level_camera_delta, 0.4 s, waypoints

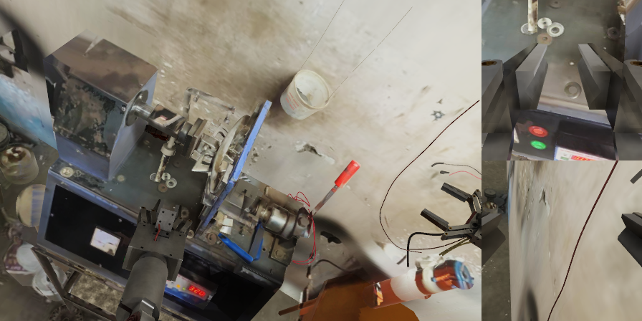R 712 612 381, -60 38 70, 63 -32 71, 82. L 65 667 283, 13 67 73, 99 -1 -17, 25. Camera 745, 27 81 52, 95 -31 0

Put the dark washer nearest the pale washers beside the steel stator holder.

R500500500500500500500 L510543492501501502501
